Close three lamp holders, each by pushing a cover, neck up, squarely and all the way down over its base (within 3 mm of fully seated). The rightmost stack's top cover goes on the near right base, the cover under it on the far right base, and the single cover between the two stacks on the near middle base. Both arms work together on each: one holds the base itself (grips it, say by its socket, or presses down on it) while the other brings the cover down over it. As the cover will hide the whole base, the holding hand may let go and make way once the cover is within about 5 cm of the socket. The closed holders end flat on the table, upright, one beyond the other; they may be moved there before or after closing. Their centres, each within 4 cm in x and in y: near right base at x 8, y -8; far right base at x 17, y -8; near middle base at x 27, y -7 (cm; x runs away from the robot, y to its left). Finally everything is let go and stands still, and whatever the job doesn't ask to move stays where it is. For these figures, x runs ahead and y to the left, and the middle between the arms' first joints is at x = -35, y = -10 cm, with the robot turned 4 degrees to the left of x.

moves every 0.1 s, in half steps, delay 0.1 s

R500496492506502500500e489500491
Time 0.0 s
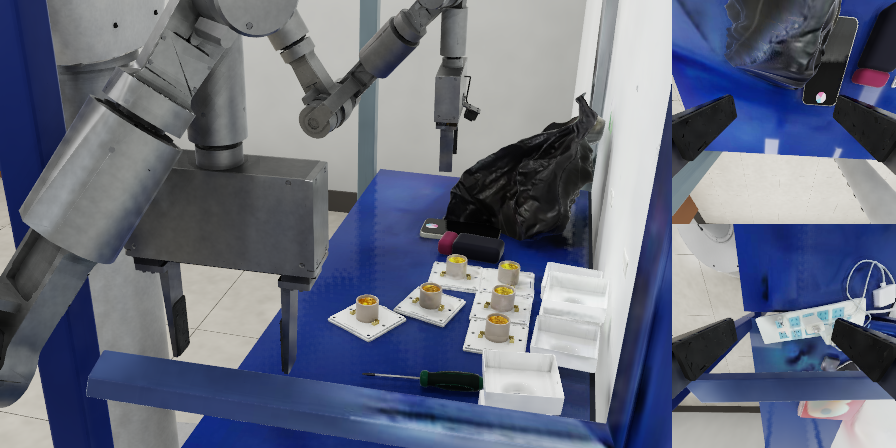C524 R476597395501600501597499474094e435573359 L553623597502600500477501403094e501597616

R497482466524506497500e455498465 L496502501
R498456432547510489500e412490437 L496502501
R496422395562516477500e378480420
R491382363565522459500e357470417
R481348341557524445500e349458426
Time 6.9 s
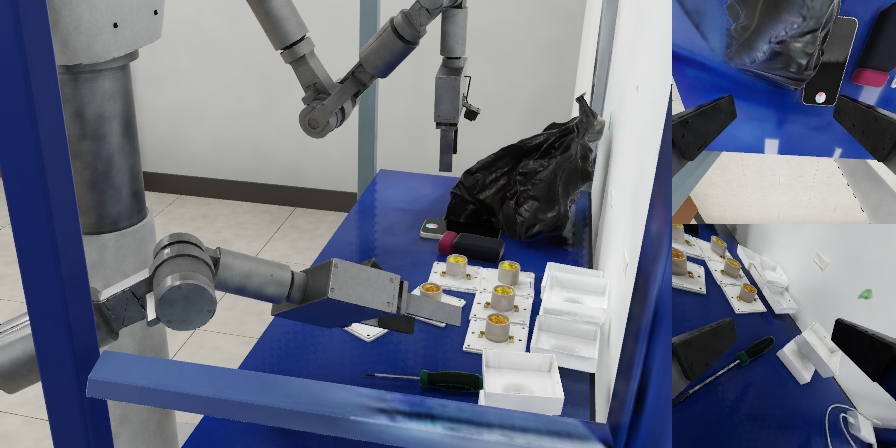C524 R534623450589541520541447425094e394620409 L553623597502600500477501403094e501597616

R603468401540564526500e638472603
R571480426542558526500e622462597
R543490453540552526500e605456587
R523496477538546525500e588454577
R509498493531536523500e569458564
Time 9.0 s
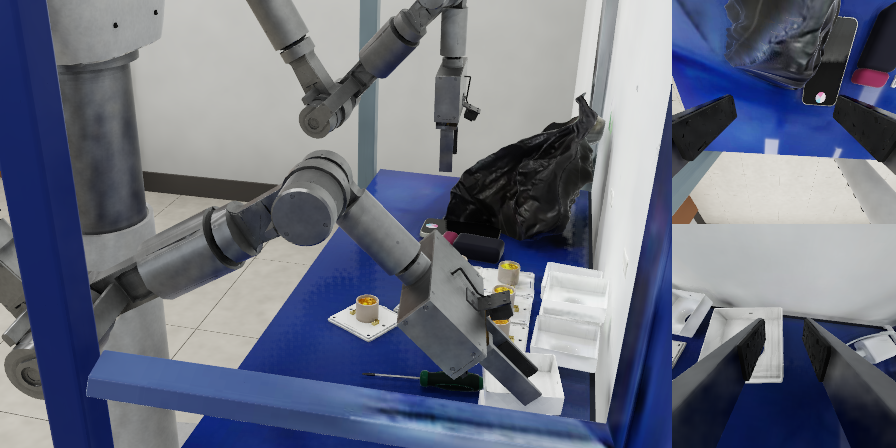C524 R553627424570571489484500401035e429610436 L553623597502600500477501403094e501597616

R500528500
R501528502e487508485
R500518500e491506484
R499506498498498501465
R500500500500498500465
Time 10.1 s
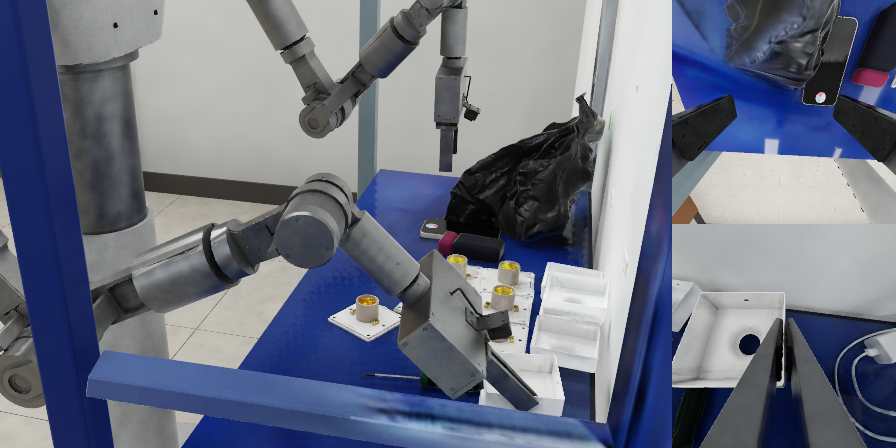C524 R553633425570571489485500401001e428611434 L553623597502600500477501403094e501597616

R494440500
R483410498
R489440499
R499482498
hold
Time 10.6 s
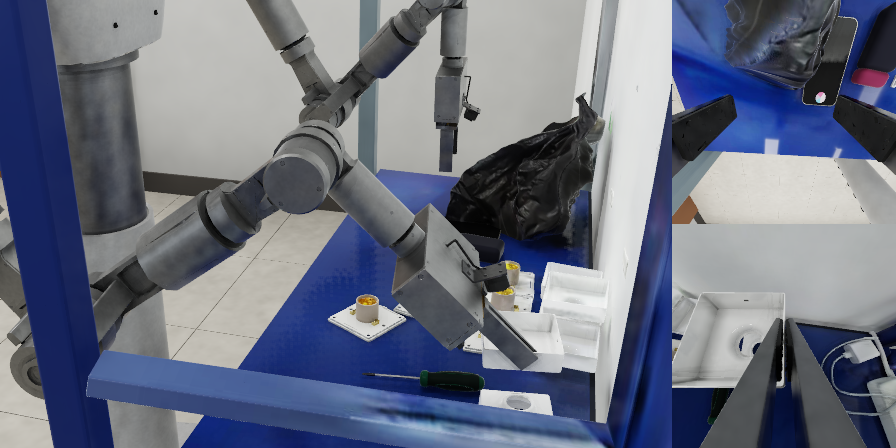C524 R551619425570570489485500401001e432609434 L553623597502600500477501403094e501597616

hold
hold
R499504511504500499499e492504502
R494512539515500494499e477512508
R486520577532502489499e455522519
R474524609548504487499e437530526
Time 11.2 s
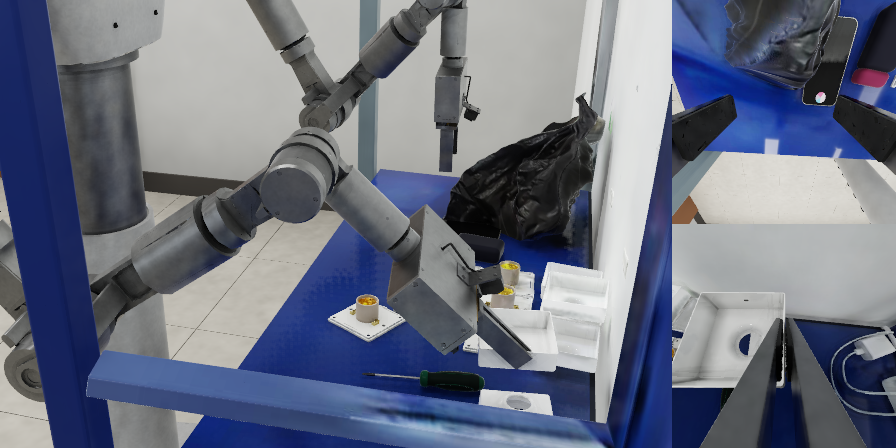C524 R550621430572569495484508402001e428610435 L553623597502600500477501403094e501597616

R463520635561506487499e420532534
R448510651573508488499e405532541
R435494655587510491499e392530544
R423478648594514495499e382522547
R418458633598518500499e378514548
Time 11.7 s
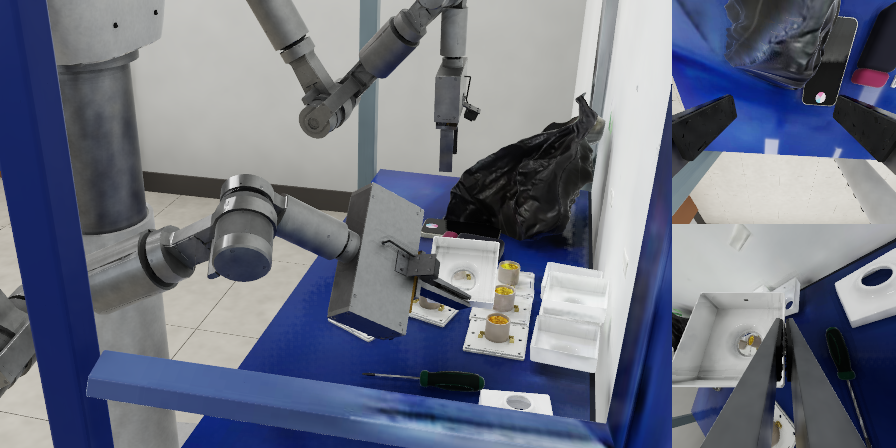C524 R538622466580552530481569431001e405618445 L553623597502600500477501403094e501597616

R416444610601518503499e380506548
R419436583597518506499e384498546
R426436556592518512499e394490544
R436438532582518513499e407486538
R448448516569516510499e421484530
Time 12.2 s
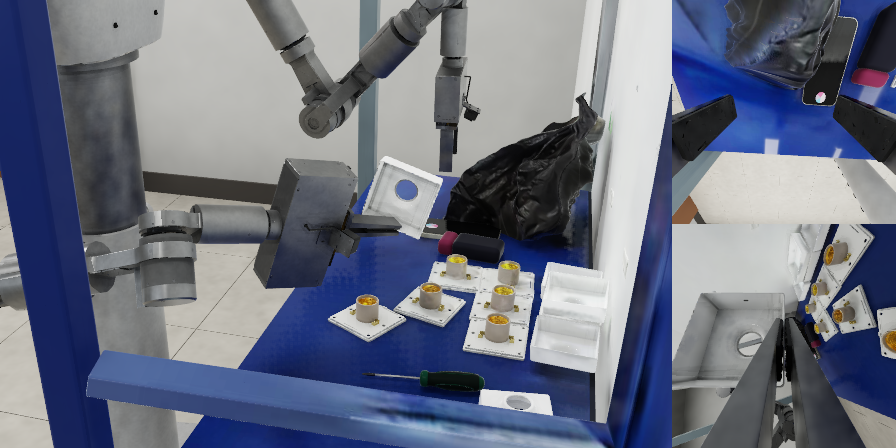C524 R518606489586520547470594514001e377618456 L553623597502600500477501403094e501597616

R462464506552512508499e442486522
R478480502531506506499e466490513
R492492500511502501499e489496505
hold
hold
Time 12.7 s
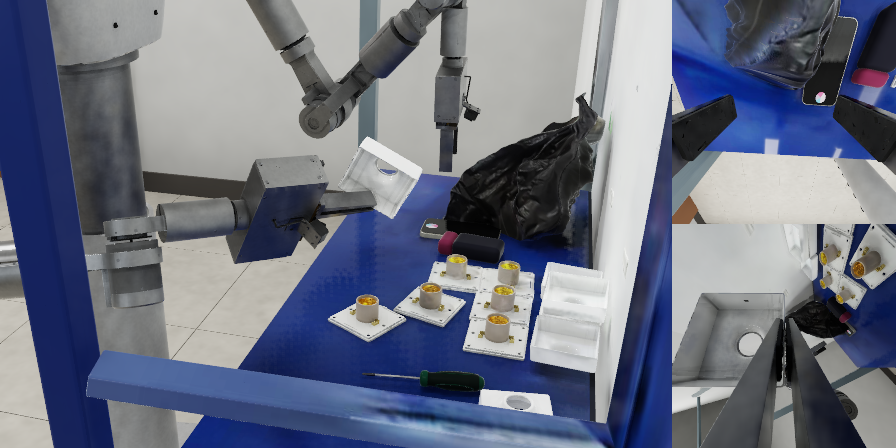C524 R512599490588509546468583546001e366616461 L553623597502600500477501403094e500598616

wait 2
L490510457481510499500e482514486
L467518366440528494500e443542458
L447504307413536487500e410560436
L452488347430526486500e421546445
L476490436469510494500e462520475
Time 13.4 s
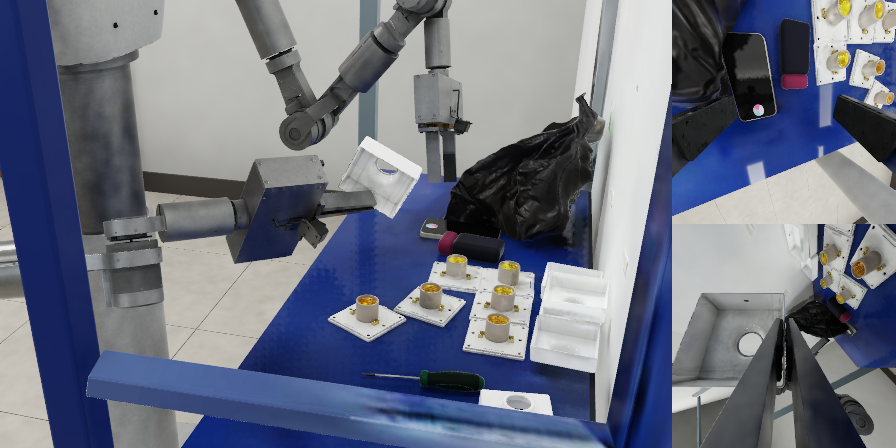C524 R512599490588509546468583546001e366616461 L546624570504591459458464417094e490605609

L495498489494500500500
hold
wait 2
L499500488498504499500e498500501
L495500458488516495500e491504498
L485498421476530490500e482510497
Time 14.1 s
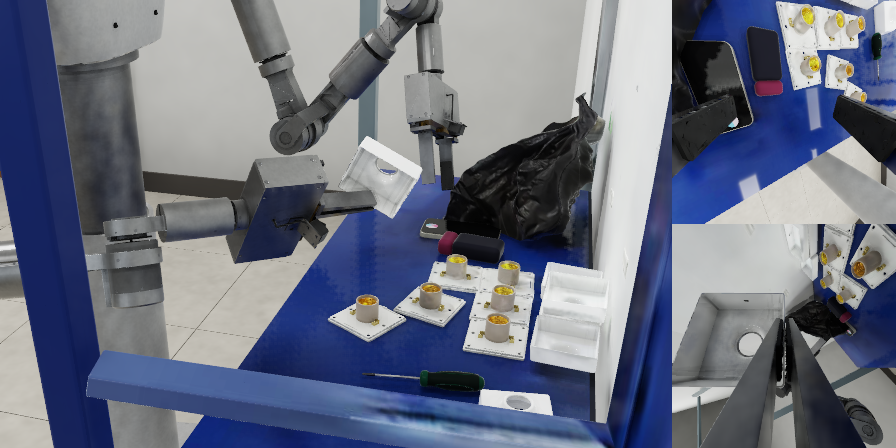C524 R512599490588509546468583546001e366616461 L545623563505586449453457423094e485607606

L471494386465540485500e474514497
L455482359456546483500e468518496
L440466344447546481500e463518494
L432448343436542480500e459520493
L426430350431536484500e455520494
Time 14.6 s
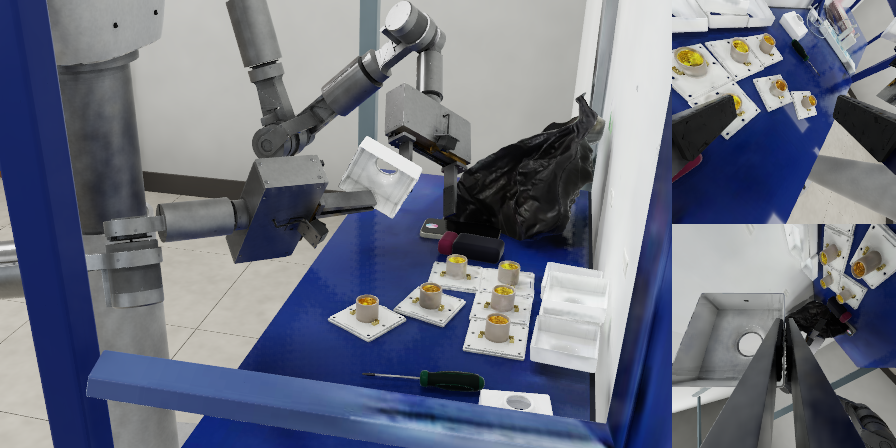C524 R512599490588509546468583546001e366616461 L534617529492560420422446468094e478611605

L428416366432526486500e457518493
L438408388433516490500e457518495
L453410413438508494500e459516495
L470418436446500498500e463512494
L482432457457496502500e468510496
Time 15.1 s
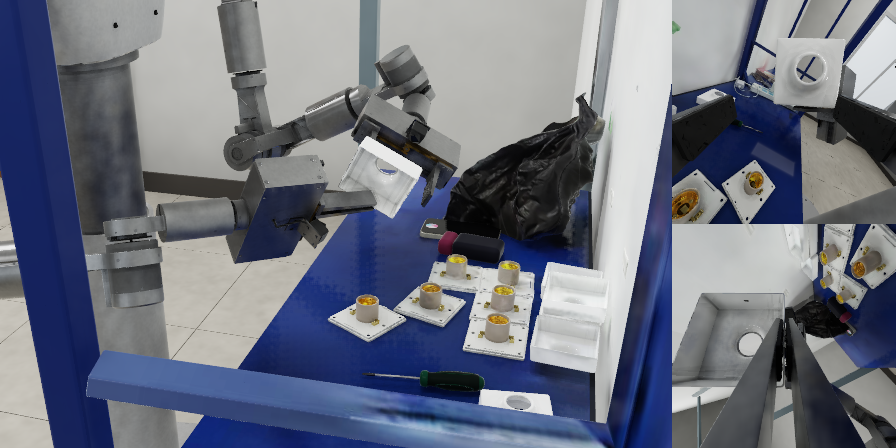C524 R512599490588509546468583546001e366616461 L519594499480507402413453514094e468616603

L493452473469494502500e477508498
L498472486482496503500e485504498
L498490494492498502500e494502500
hold
hold
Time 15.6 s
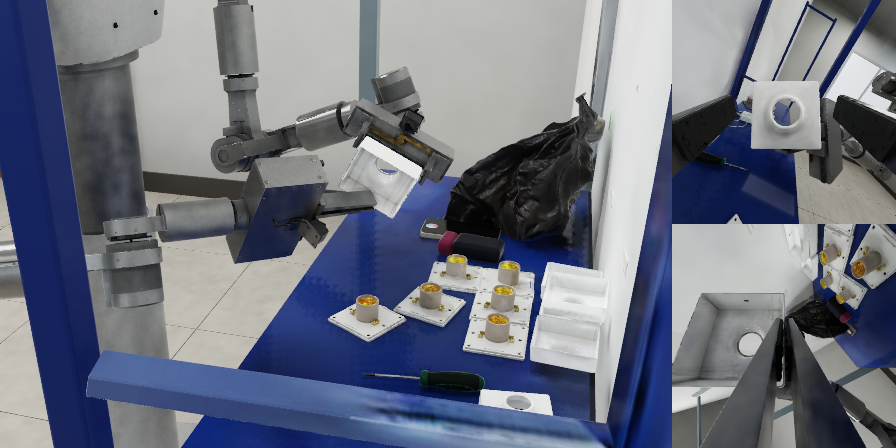C524 R512599490588509546468583546001e366616461 L518585494484487402413455521094e463617603

hold
hold
L493504483e504500505
L479516454e508500514
L476522451501502502500e509502516
L487514477e507500509
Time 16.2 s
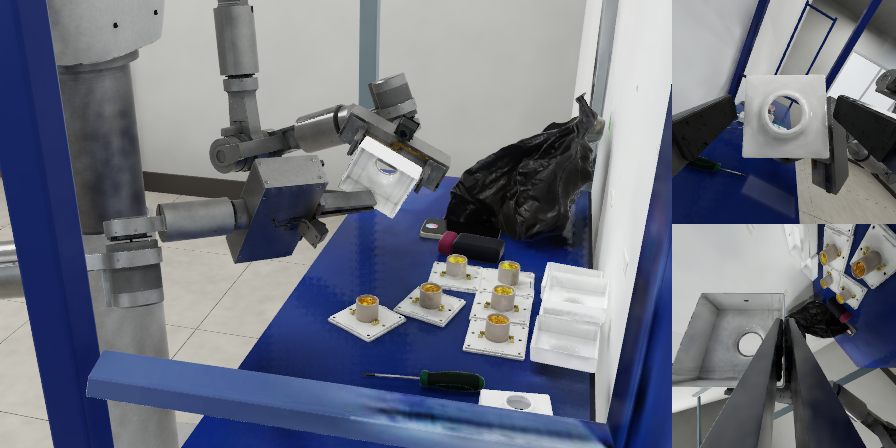C524 R512599490588509546468583546001e366616461 L515587488483486402413455521094e463617604

L498504494
hold
hold
hold
L500500500500500500476
L500500500500500500476
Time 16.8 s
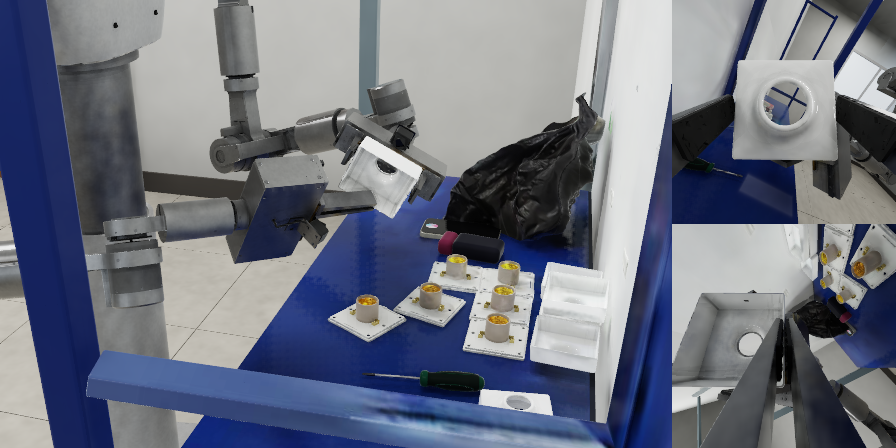C524 R512599490588509546468583546001e366616461 L514588486483487402414454521090e464618605

L500500500500500500485
L500500500500500500485
L500500500500500500485
R500500500500500500540 L501498502
R500500500500500500540 L501496502
R500500500500500500531 L501496502
R500500500500500500508e501508481 Le511498516
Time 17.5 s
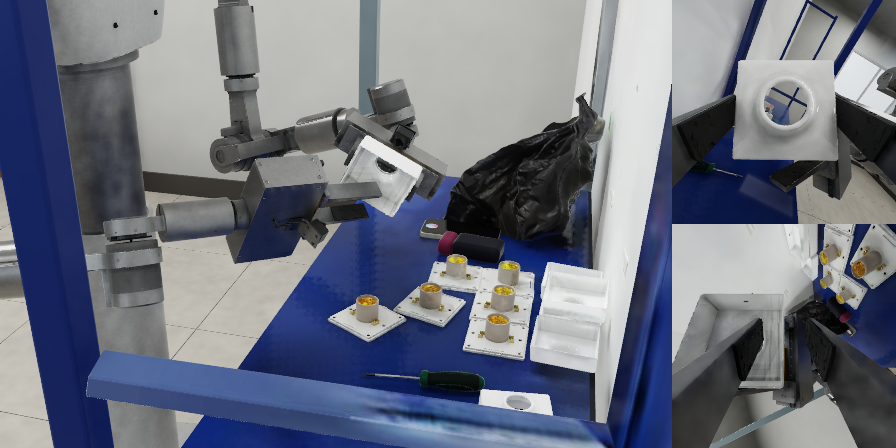C524 R512599490588509546468583546042e366616460 L514588486483487402414454521085e464618605

Re503508481 Le511500516
hold
hold
hold
L514470529
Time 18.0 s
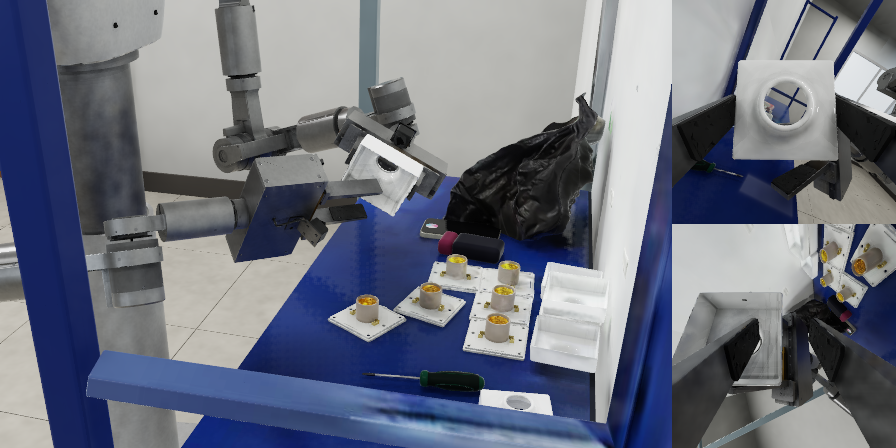C524 R511599491588508546468583546047e366617459 L514588486483487402414454521085e466617608

L529442559
L534430570
L531432568
L517460541
L505490511
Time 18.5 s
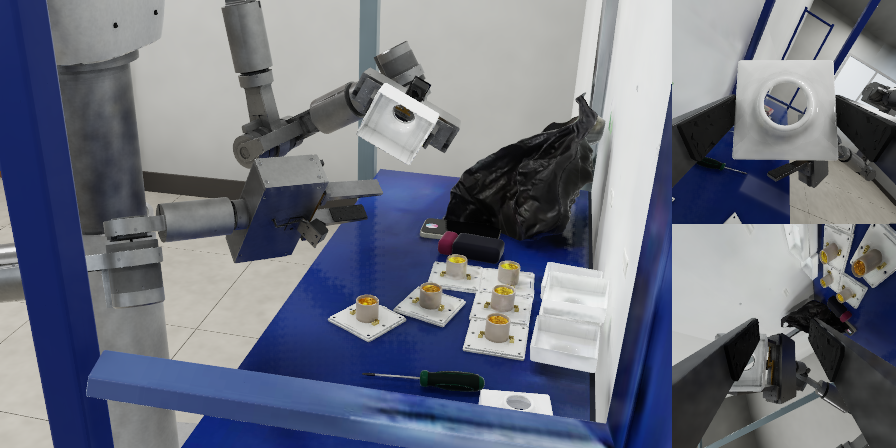C524 R511599491588508546468583546047e366617458 L521573500483486402414454521085e473615615

hold
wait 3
R499504502494498500500e500500500
R499518511481498497500e501502498
R497536519461496492500e500502492
R493552527443492489500e499504488
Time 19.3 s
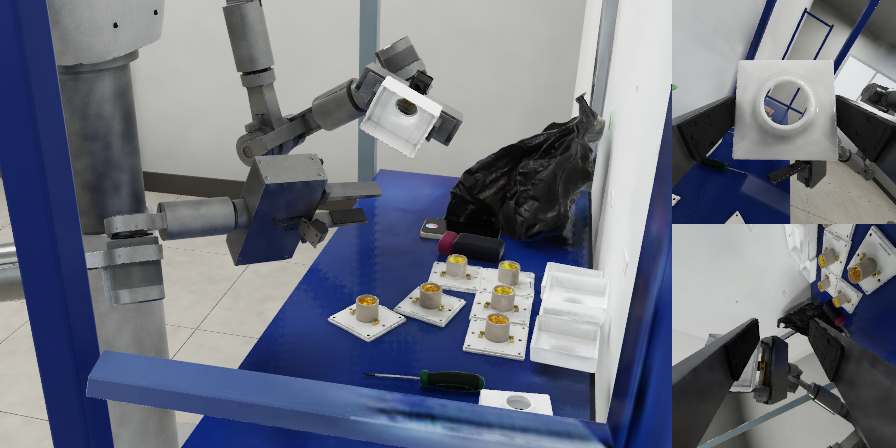C524 R511601492588512546469588536047e366617458 L521573501483486402413455521085e474615616

R491562529427488485500e500506484
R489570528416484482500e499506482
R487576522409482479500e499506480
R486576516404478477500e497508476
R486570510402476475500e499508475
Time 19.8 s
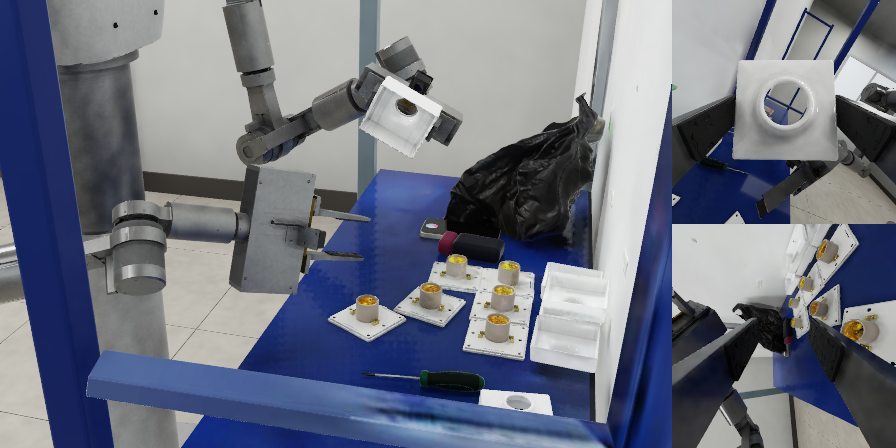C524 R509619499586530541486591462047e366618453 L521573501483486402413455521085e474615616

R488564501404476475500e497506476
R489554497406474474500e498506478
R490544492413476476500e498506478
R492534492424478480500e499504480
R493526491437482482500e500504484
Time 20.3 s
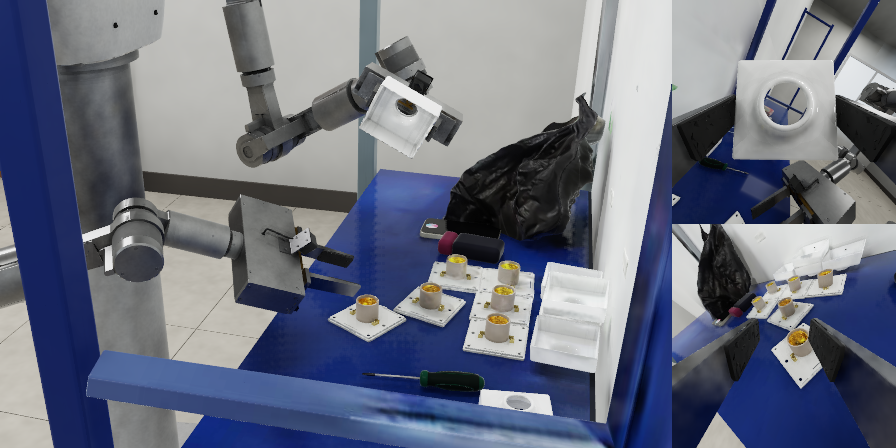C524 R506633499586541529517530406047e366620448 L521573501483486402413455521085e474615616

R496518493455486488500e498502486
R497510497473492493500e500502492
R499502498491498496500e499500498
hold
hold
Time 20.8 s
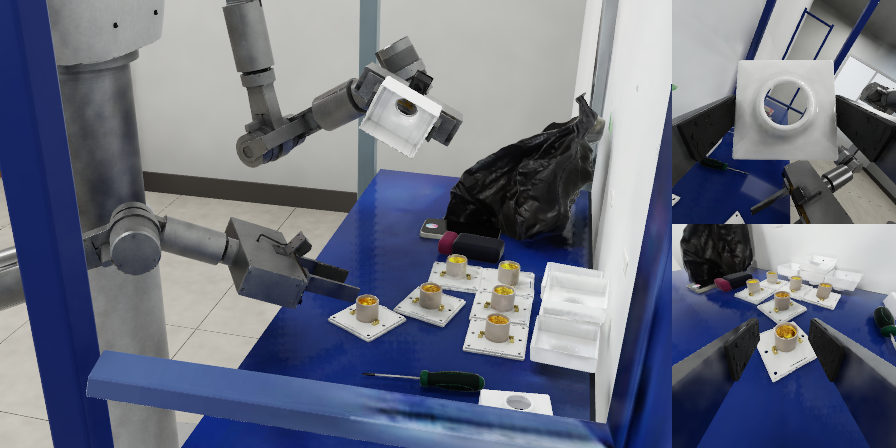C524 R505636498588541524527500404047e366621445 L521573501483486402413455521085e474615616

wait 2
R509510502
R516518504
R520518505
R518516505
R518518503
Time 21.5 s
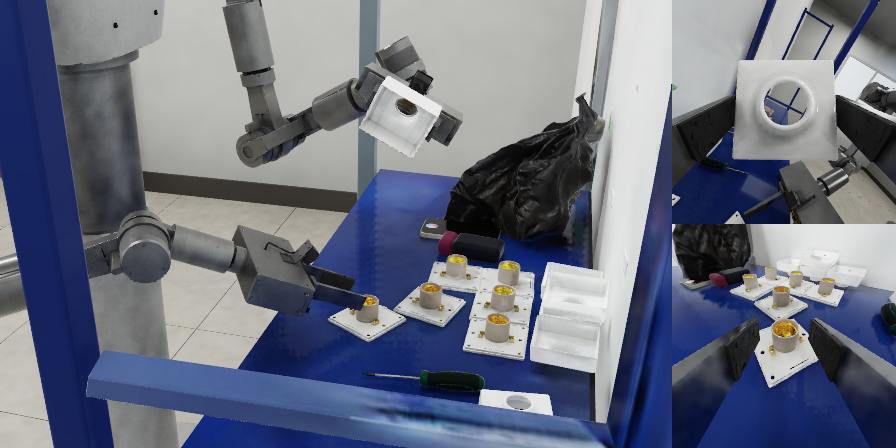C524 R508640498588542524527499404047e368621445 L521573501483486402413455521085e474615616

R519520503
R519518503
R518516503
R511510501
R504502501500500500472
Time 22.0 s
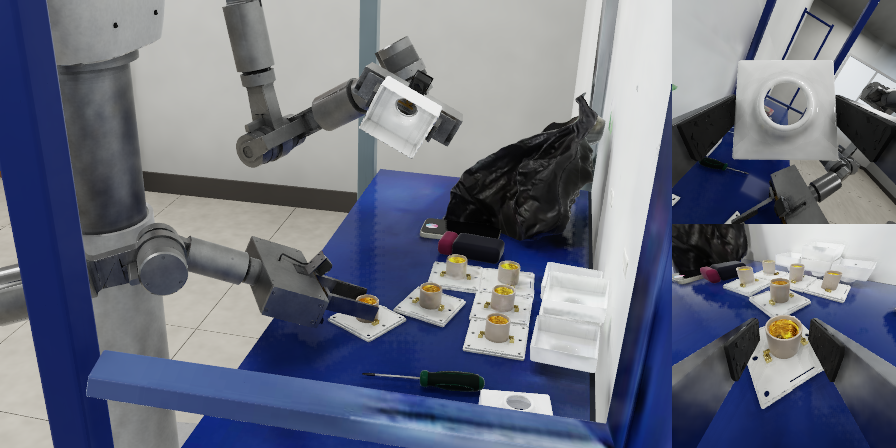C524 R512644499588542524527499404047e372621445 L521573501483486402413455521085e474615616

R501500502500500500473
R500500500500500500488
R500500500500500500488
R500500500501500502488
R495496497
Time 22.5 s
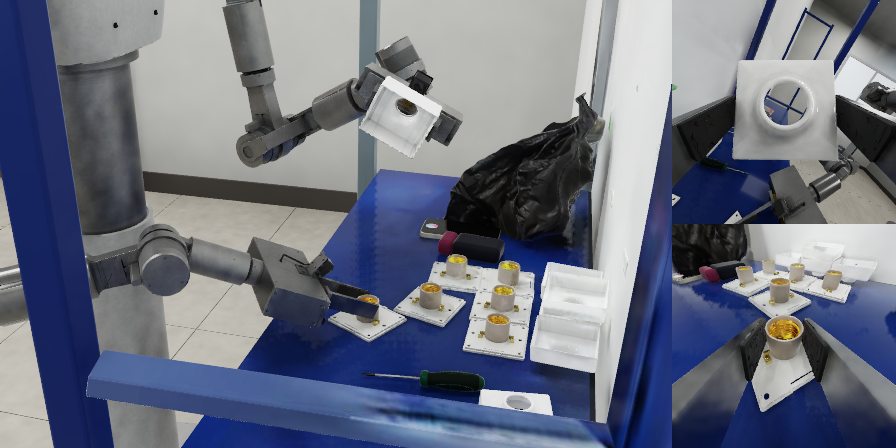C524 R513645499588542524527499404033e373621444 L521573501483486402413455521085e474615616

R492494494
R490460486500486500490
R491428475500472500490
R498450478499482498490
R501488489
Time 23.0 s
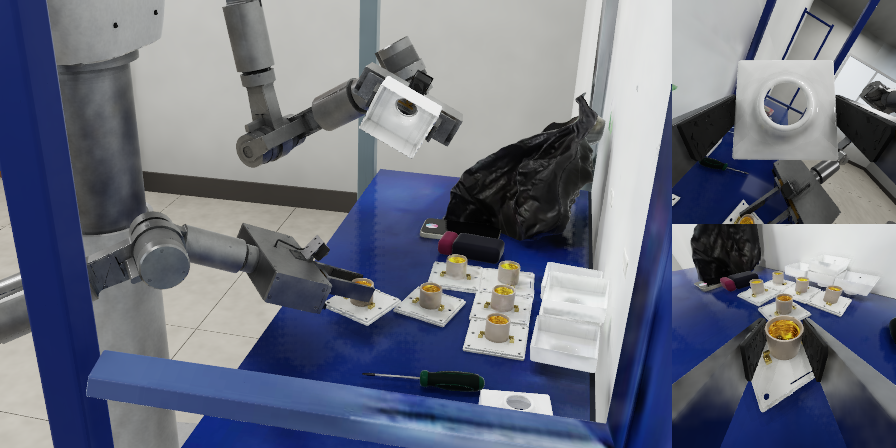C524 R511635496584542534537500407033e377623432 L521573501483486402413455521085e474615616

hold
hold
hold
R499504502e500500500
R496514501499494502490e501500496
R494524502497488505490e502500491
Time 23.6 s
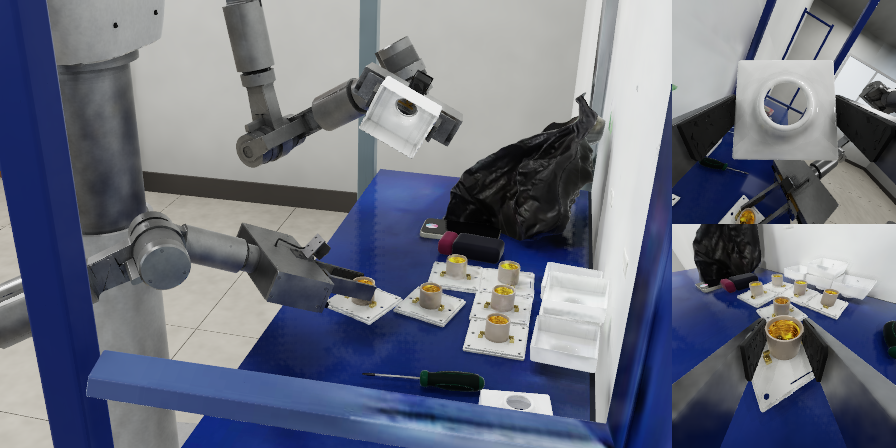C524 R510636496584542535539499408033e378623429 L521573501483486402413455521085e474615616

R491532505498484507490e503500489
R492534500498482507490e505500486
R493532498499480504490e503500482
R495526495501480502490e503500481
R495518491502480501490e503498481
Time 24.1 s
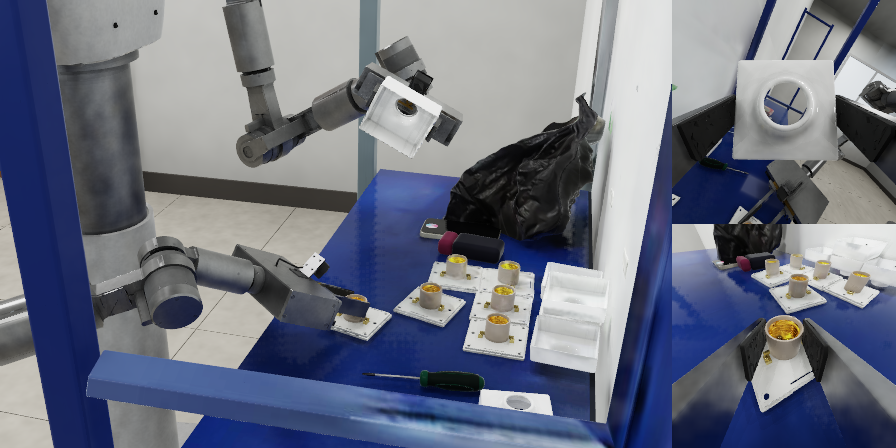C524 R508644497575547548554499416033e379623425 L521573501483486402413455521085e474615616

R499508488504482499490e503498482
R500504485505486496490e502498483
R502500485505490496490e500498485
R505498486505492496490e501500489
R504500491503496497490e502500493
